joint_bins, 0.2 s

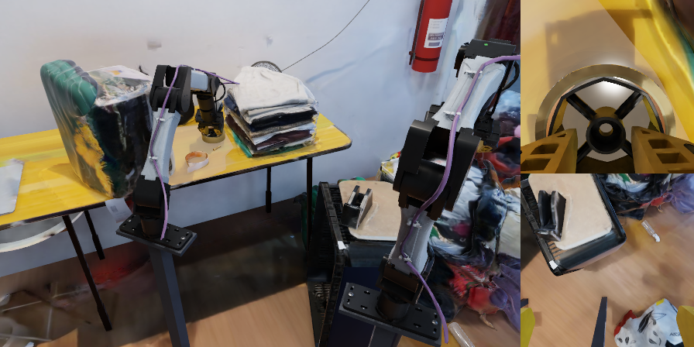R joints -13 78 97 -84 -6 -11, 274 -358 297, 44 1 -90, -1 -100 -2, 93. L joints 12 135 110 -46 -1 -3, 521 425 30, 32 9 -94, 26 -96 0, 33. Camera -568 -247 721, 75 33 -57, 40 -92 0

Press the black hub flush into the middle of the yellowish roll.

128 128 128 128 128 128 255 128 126 135 119 128 128 87
